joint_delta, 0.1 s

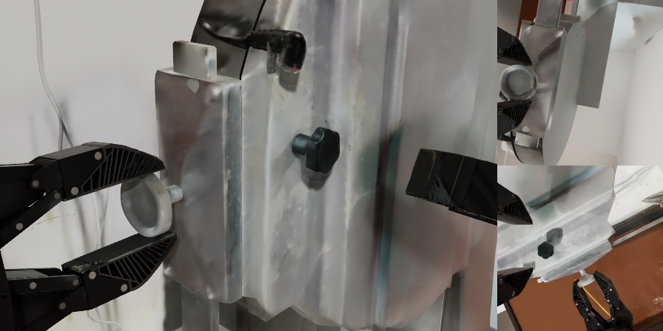R joints -10 -110 -60 -152 17 20 79, 348 -168 556, 100 -1 0, 1 89 45, 56. L joints -94 22 -53 -64 -151 38 54, 504 -78 525, -2 -100 1, 18 0 98, 44. Camera 188 157 695, 65 -68 -35, -72 -69 0

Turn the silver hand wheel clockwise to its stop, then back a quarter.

R500500500500500500500501 L492474509570427618483488
